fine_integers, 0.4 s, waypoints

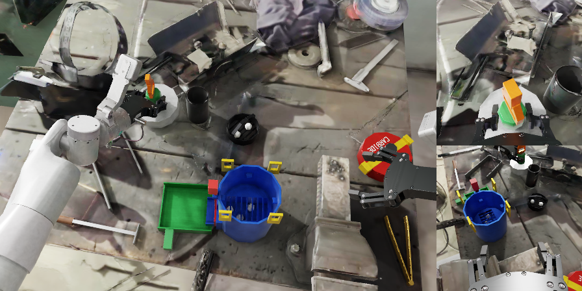R 466 -114 272, 25 78 -57, 95 -31 0, 71. L 688 335 79, 82 -26 -51, -31 -95 0, 39. Camera 169 87 879, 46 7 -89, 16 -99 0
46598,-11443,27245,-19287,-14048,-10061,7060,68836,33461,7948,25762,-4043,14591,3884

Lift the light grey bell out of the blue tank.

46610,-11453,27240,-19283,-14057,-10062,7060,68738,33457,6395,25818,-4093,14559,12
